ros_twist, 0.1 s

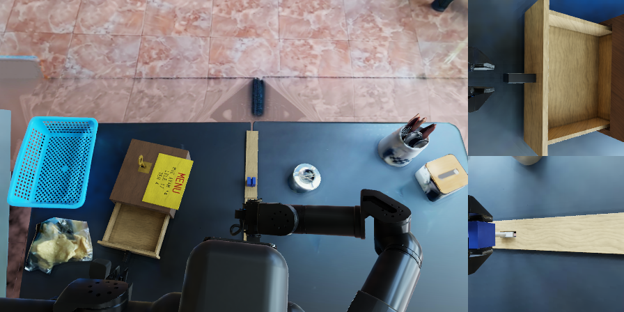R 354 -44 77, 32 2 -95, -4 100 1, 26. L 138 360 38, 61 -11 -79, -17 -99 0, 19. Camera 40 -1 1257, 40 2 -92, 8 -100 1

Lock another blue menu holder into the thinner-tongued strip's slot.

right_twist: {linear: {x: -0.007, y: 0.002, z: -0.015}, angular: {x: 0.00, y: 0.00, z: 0.00}}
right_gripper: {position: 0.000}
left_twist: {linear: {x: 0.000, y: 0.000, z: 0.000}, angular: {x: 0.00, y: 0.00, z: 0.00}}
left_gripper: {position: 0.020}
